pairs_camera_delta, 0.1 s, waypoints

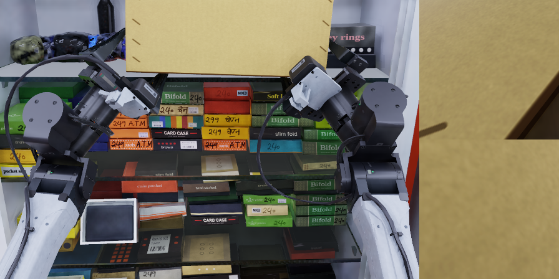R 164 -133 717, -40 -78 49, 62 -62 -47, 93. L -110 -135 682, 58 -79 22, 61 59 52, 93. Camera 799, 0 -94 -34

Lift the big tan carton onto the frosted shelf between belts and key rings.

R: position x=-8 y=+8 z=+14 rotation rx=-4.5 ry=-0.6 rz=-2.2 grip=-1 | L: position x=+3 y=+8 z=+34 rotation rx=-8.4 ry=-1.4 rz=-0.2 grip=-1
